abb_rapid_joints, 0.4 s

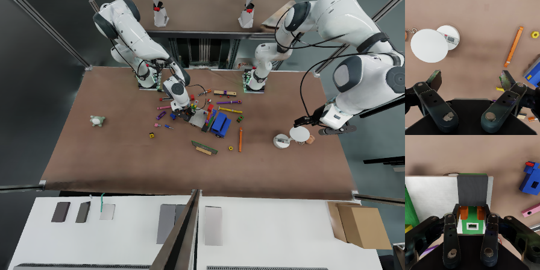R joints 37 18 9 -120 4 138 68, 390 -93 122, -8 7 -99, -42 -91 -3, 40. L joints 2 11 0 -81 1 90 -6, 607 546 436, -4 3 -100, 12 -99 -4, 85. Camera 877 25 1053, -31 0 -95, -2 100 0
T_ROB_R: MoveAbsJ [36.7,18.3,9.0,-119.6,3.9,138.5,67.9], vmax, fine, tool0;
T_ROB_R: g_MoveTo 40.4;
T_ROB_L: MoveAbsJ [2.3,11.0,-0.4,-81.2,1.1,90.1,-5.9], vmax, fine, tool0;
T_ROB_L: g_MoveTo 84.5;

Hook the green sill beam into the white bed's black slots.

T_ROB_R: MoveAbsJ [36.7,18.0,8.9,-120.4,3.9,139.0,67.8], vmax, fine, tool0;
T_ROB_R: g_MoveTo 0.0;
T_ROB_L: g_MoveTo 84.6;
